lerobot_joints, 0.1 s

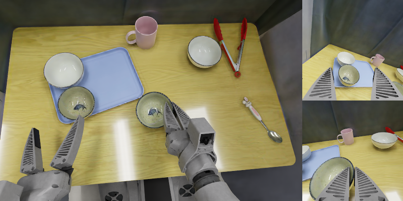R joints -105 -9 -27 -153 25 -53 -41, 411 -46 89, 82 13 -56, 4 -98 -17, 12. L joints 141 -17 -9 -168 -18 32 -11, 355 255 179, 93 -1 -37, 12 -94 32, 119. Camera 273 63 640, 28 -9 -96, -8 -99 7
{"right_j1.pos": -104.5, "right_j2.pos": -9.5, "right_j3.pos": -27.3, "right_j4.pos": -152.9, "right_j5.pos": 25.0, "right_j6.pos": -53.3, "right_j7.pos": -41.3, "right_grip.pos": 10, "left_j1.pos": 141.0, "left_j2.pos": -17.4, "left_j3.pos": -9.2, "left_j4.pos": -167.7, "left_j5.pos": -17.6, "left_j6.pos": 31.9, "left_j7.pos": -10.9, "left_grip.pos": 99}

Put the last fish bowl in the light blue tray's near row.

{"right_j1.pos": -103.5, "right_j2.pos": -8.6, "right_j3.pos": -27.3, "right_j4.pos": -152.8, "right_j5.pos": 25.4, "right_j6.pos": -54.4, "right_j7.pos": -41.4, "right_grip.pos": 0, "left_j1.pos": 141.0, "left_j2.pos": -17.4, "left_j3.pos": -9.2, "left_j4.pos": -167.7, "left_j5.pos": -17.6, "left_j6.pos": 31.9, "left_j7.pos": -10.9, "left_grip.pos": 99}
